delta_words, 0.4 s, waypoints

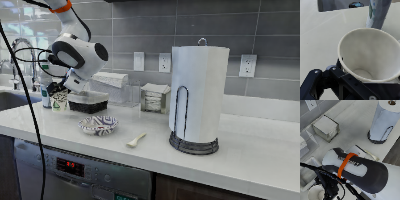R -415 179 818, -71 55 43, 53 2 85, 80. Camera 290, 1 23 97, 100 -3 0

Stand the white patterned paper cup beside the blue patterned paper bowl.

R right 73 down 3 near 52 tipaway 1 ccw 1 tipleft 1 close 1
